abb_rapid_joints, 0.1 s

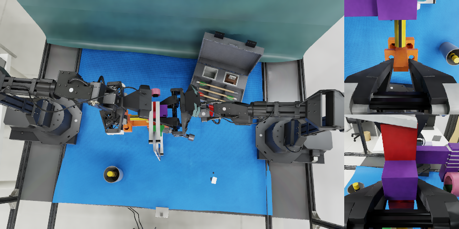R joints -4 -3 31 -29 -26 27, -2 44 292, -12 98 -13, 99 12 -1, 30. L joints -3 -10 4 1 88 -9, -14 138 297, 2 -15 -99, -99 -10 0, 20. Camera -195 -21 1047, 25 1 -97, 8 -100 1
T_ROB_R: MoveAbsJ [-4.3,-2.6,31.1,-29.5,-26.0,27.0], vmax, fine, tool0;
T_ROB_R: g_MoveTo 29.9;
T_ROB_L: MoveAbsJ [-2.8,-10.1,3.5,0.9,87.8,-8.5], vmax, fine, tool0;
T_ROB_L: g_MoveTo 19.7;

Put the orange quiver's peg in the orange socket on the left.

T_ROB_R: g_MoveTo 0.0;
T_ROB_L: MoveAbsJ [-2.4,-10.7,5.9,0.5,86.2,-8.7], vmax, fine, tool0;
T_ROB_L: g_MoveTo 0.0;
